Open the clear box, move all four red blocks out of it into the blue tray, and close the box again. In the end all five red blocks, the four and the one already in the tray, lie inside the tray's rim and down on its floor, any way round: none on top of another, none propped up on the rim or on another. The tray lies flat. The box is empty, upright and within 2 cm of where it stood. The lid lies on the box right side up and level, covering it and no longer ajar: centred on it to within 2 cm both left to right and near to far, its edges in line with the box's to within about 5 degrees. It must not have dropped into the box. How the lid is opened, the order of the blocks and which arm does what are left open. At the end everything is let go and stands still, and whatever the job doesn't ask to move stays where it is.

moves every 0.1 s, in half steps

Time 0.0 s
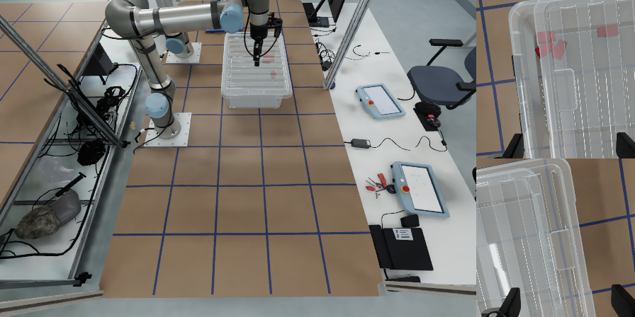C561 R527660474504600499483500401088 L523664596506600502489503401088

R500506496508500500477
R500512492516498500477
R500524484532496497477
R500532478546496495490
R501546468566494495493
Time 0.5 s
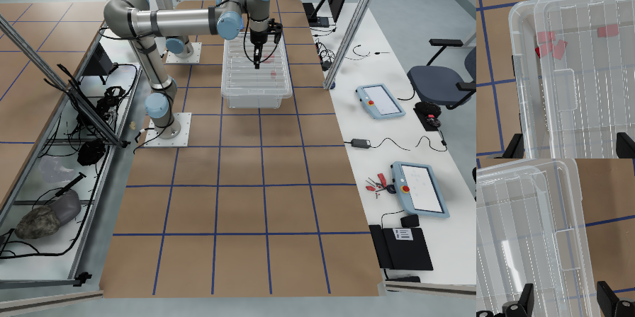C561 R527663473505599511484512402065 L523664596506600502489503401088

R501554462580492493500
R501562456590492493500
R503564452598490490500
R503566450602492490500
R503566448604492490500
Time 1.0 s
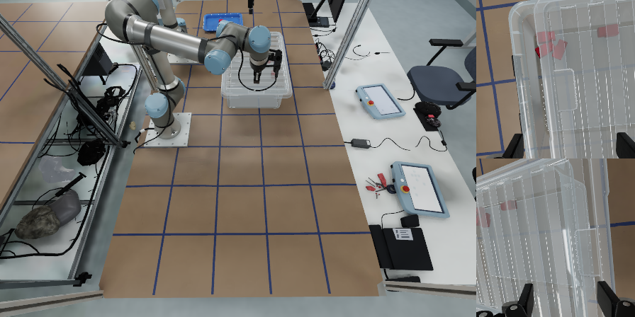C561 R526673466505583555490555417065 L523664596506600502489503401088

R505568446604492490500
R505568446604494490500
R505570444606494490500
R505574444606494490500
R505584444606494490500
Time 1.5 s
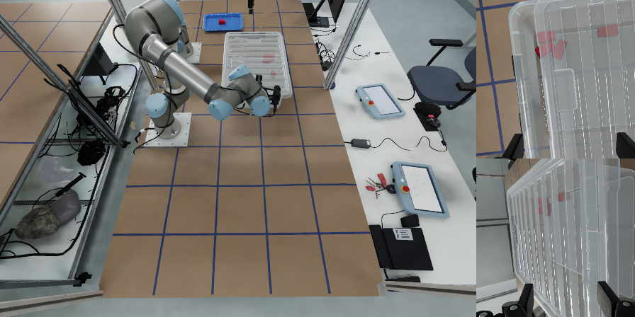C561 R526684459502542591496591458065 L523664596506600502489503401088

R505592446604494490500
R506608484582498493500
R506620522562500495500
R505596564538500497500
R504568596520500500500
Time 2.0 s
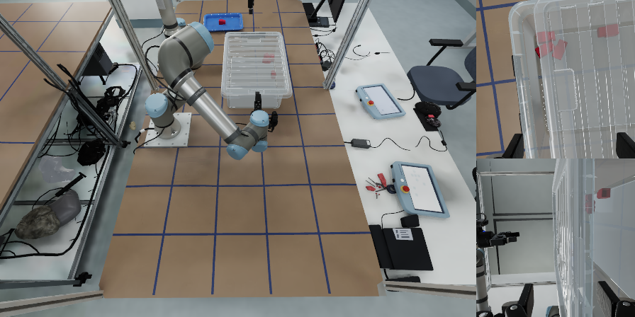C561 R527700458501503600500600497065 L523664596506600502489503401088

R502540602510500500500
R500520596
R499510568
R499504544
R500500524
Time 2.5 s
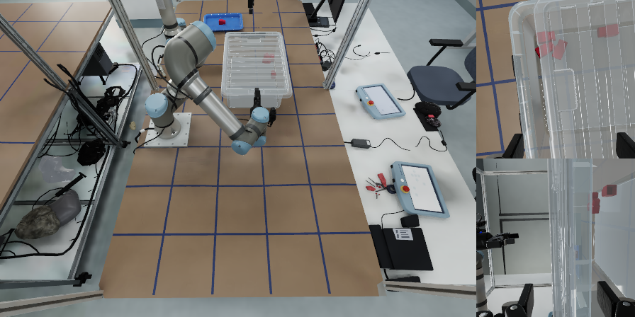C561 R527704470501500600500600500065 L523664596506600502489503401088

R500500512
R500498506
hold
hold
R500500496
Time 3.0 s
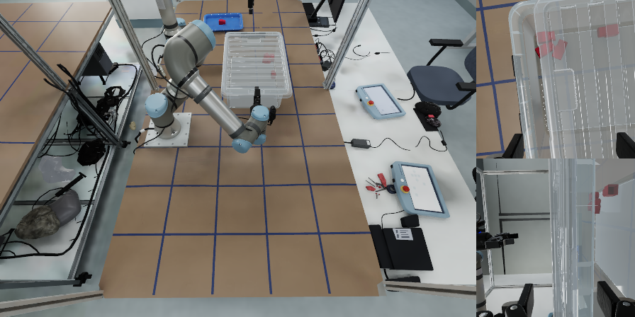C561 R527703472501500600500600500065 L523664596506600502489503401088

R500500496
R500500496
R500500496
R500500496
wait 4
R500500502500500500460
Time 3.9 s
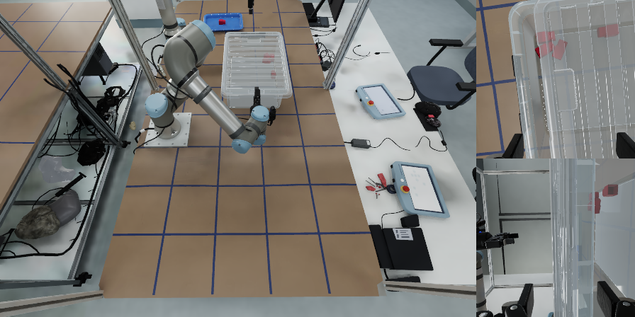C561 R527703471501500600500600500065 L523664596506600502489503401088

R500500502500500500460
R500500500500500500460
R500500500
R500500500500500500460
R500500500500500500466
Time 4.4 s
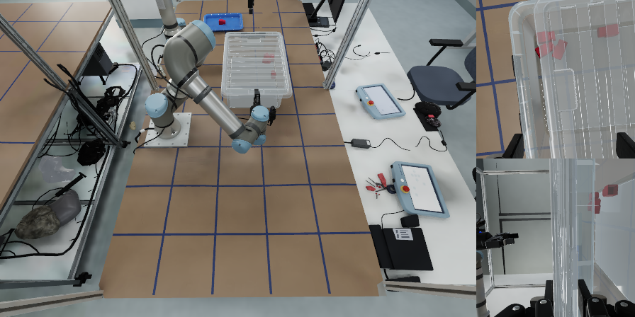C561 R527703471501500600500600500026 L523664596506600502489503401088

R500500500500500500474
R500500500500500500475
R500500500500500500477
R500500500500500500477
R500484498500500500477 L500500500500500500488
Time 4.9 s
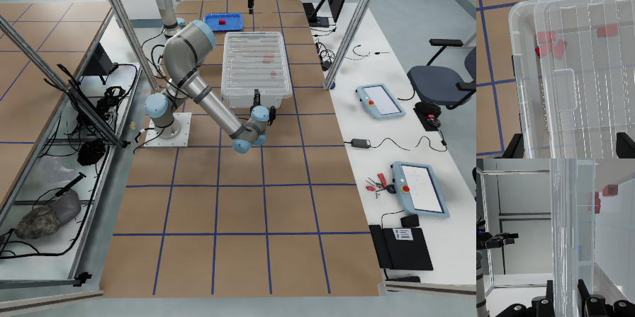C561 R527703471501500600500600500023 L523664596506600502489503401088

R500468496 L500500500500500500488
R499446468 L502514500502508500488
R499428442 L504528498502514500490
R498438392 L508556498506530502493
R498454350 L512578496508542502500
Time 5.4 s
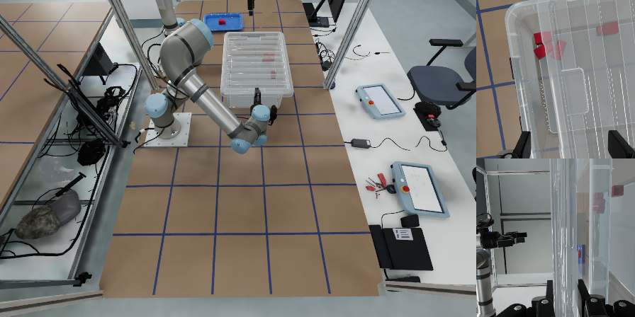C561 R527696465501500600500600500023 L523667596506600503483504402076

R497470314 L518604494510558504500
R497484292 L522624494514572504500
R494492280 L528634492514582506500
R494494276 L532638491516590506500
R492496274 L536634491518594506500
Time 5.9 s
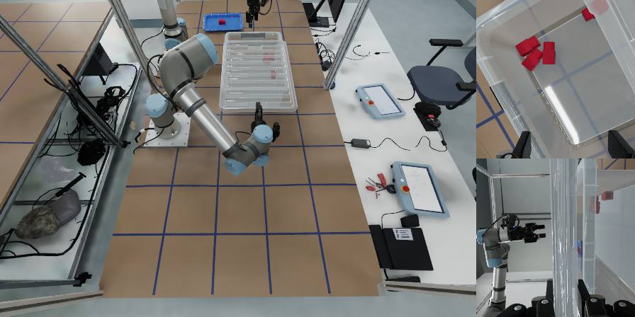C561 R527694435501500600500600500023 L527685595506600507448510415076

R492496274 L538628491518596506500
R493498292 L542620491518598506500
R493498310 L544612491518598506500
R493498346 L546602491518598506500
R494498376 L548596491518598506500
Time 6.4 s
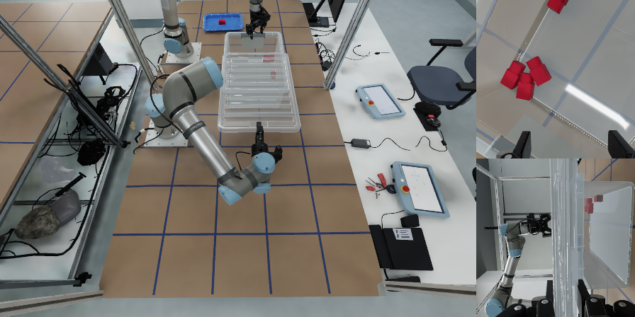C561 R526693405501500600500600500023 L534703594509599513413514452076

R497498416 L550588493518598506500
R497500448 L552582493518598506500
R498500472 L554576493518598506500
R498500486 L554572491518598506500
R498500494 L554570491518598506500
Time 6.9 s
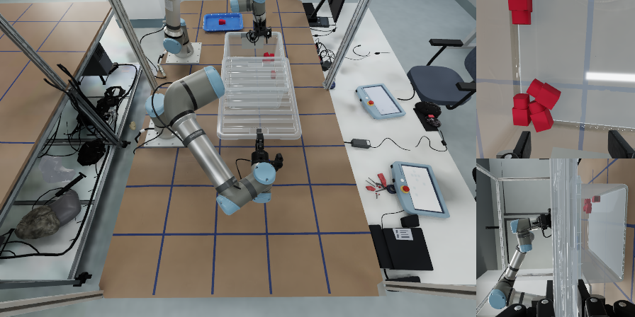C561 R526693397501500600500600500023 L542715593514598516401514503076

L554570491518596506500
L550568493516588504500
L546566493514580504500
L538564497512562504500
L532562499508548502500
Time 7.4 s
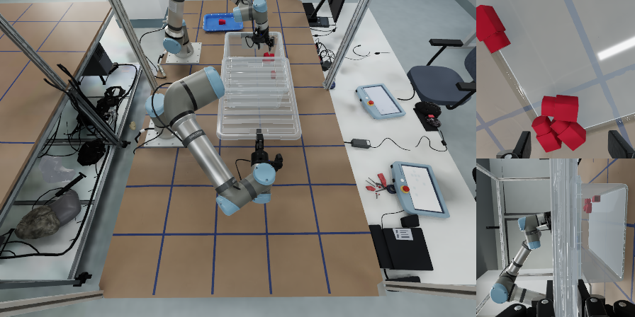C561 R526693396501500600500600500023 L549724592519597517412510546076

L520546502506530502500
L512532502504518502500
L506518502502508502500
L504510502
L502506502
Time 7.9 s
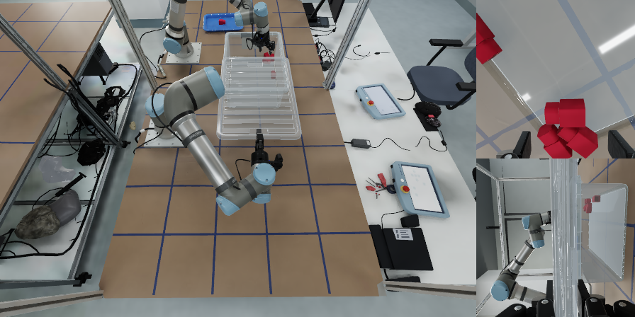C561 R526693397501500600500600500023 L551729592520597517416508554076

hold
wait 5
L502512502
L504526504
L510552508
L512576512500502498500
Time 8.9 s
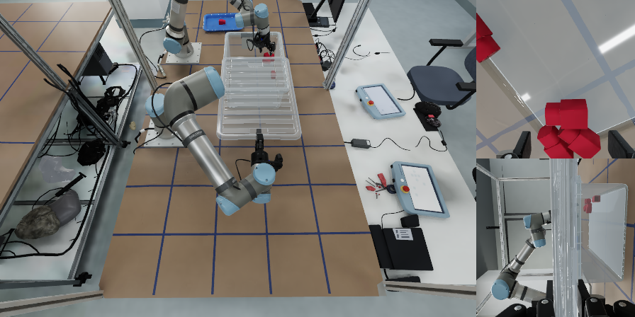C561 R526693397501500600500600500023 L552732593520597517416508554076

L514588514
L514590514
L514582514
L512572512
L508552508
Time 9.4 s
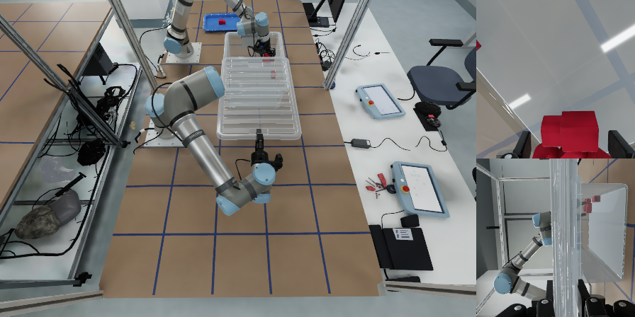C561 R526693397501500600500600500023 L554744595521596517417508555076

L504534506
L500520502
L500510500
L498504500
hold
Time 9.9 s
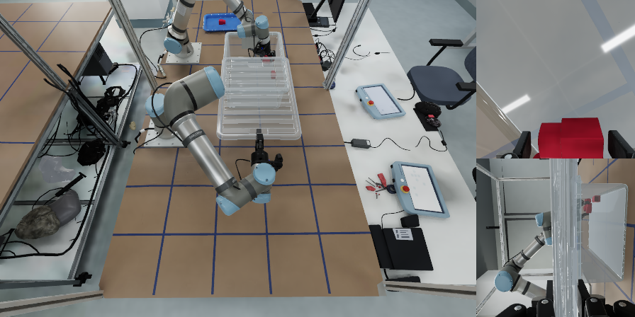C561 R526693397501500600500600500023 L555748596521596517417508555076

hold
hold
L500496500500500500460
L500496500500500500460
L500496500500500500460
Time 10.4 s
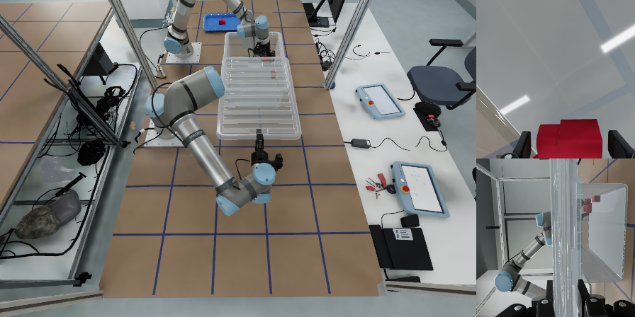C561 R526693397501500600500600500023 L554748596521596517417508555073

L502496500
L502496500500500500460
L502498500500500500460
L502498500500500500460
L502500500500500500460
